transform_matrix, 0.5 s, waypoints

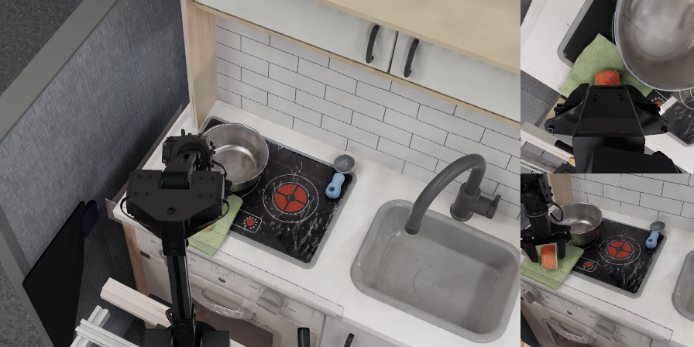R 234 125 97, -2 -1 -100, 64 -77 0, 47. Camera -312 -254 1190, 49 25 -83, 47 -88 2
matrix: 0.770 0.637 -0.022 0.234 0.637 -0.771 -0.014 0.125 -0.026 -0.003 -1.000 0.097; gripper: 0.047

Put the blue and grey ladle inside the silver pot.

matrix: 0.822 0.570 -0.010 0.240 0.570 -0.822 -0.014 0.102 -0.016 0.006 -1.000 0.134; gripper: 0.048
